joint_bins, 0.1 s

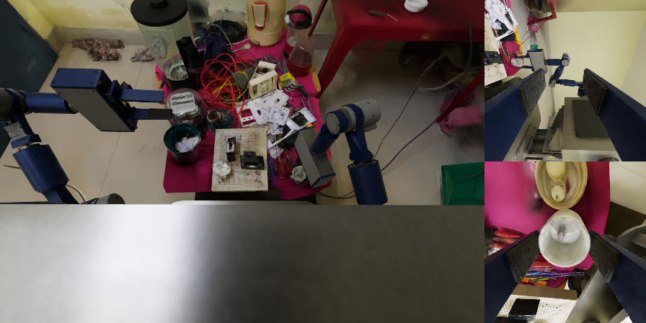R joints -81 92 71 -109 0 118 95, 378 -201 48, 0 -1 -100, -97 -25 0, 60. L joints -105 -95 71 -113 -92 111 -37, 416 177 358, -1 -100 -3, -1 -3 100, 50. Torso joints 112. Base. Head 0 66. Camera 120 0 723, 41 1 -91, 0 -100 0

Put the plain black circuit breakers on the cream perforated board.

129 128 128 129 128 127 128 153 128 128 128 128 128 128 128 149 128 128 128 128 128 128
